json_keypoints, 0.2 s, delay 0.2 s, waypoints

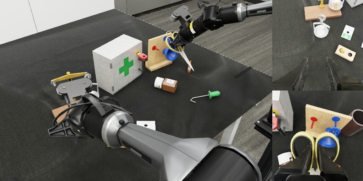R 446 -248 193, 70 -7 -71, 6 -99 15, 14. L 287 294 200, 61 -18 -77, -29 -96 0, 31. Camera -143 470 685, 59 -50 -64, -65 -76 -1
{"right": {"points": [361.5, -239.6, 278.0, 444.9, -230.8, 190.4, 446.8, -264.7, 195.6]}, "left": {"points": [213.9, 315.8, 292.7, 279.6, 269.0, 200.1, 294.4, 318.3, 200.1]}}

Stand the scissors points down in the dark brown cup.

{"right": {"points": [392.5, -313.7, 323.4, 501.4, -311.6, 272.1, 500.9, -331.5, 274.0]}, "left": {"points": [214.6, 314.5, 292.5, 280.0, 267.9, 199.7, 294.9, 317.6, 199.7]}}
